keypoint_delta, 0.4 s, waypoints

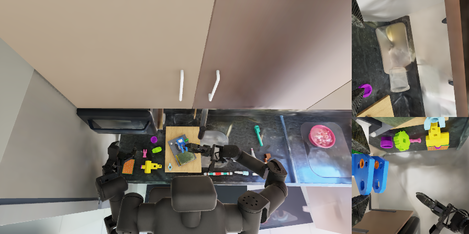R 65 1193 292, -98 2 20, -2 -100 2, 69. L -278 1121 304, 20 56 80, 97 2 -25, 95. Camera 1347, 1 92 39, 100 -1 0

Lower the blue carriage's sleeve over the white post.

R500507501499459499501542496
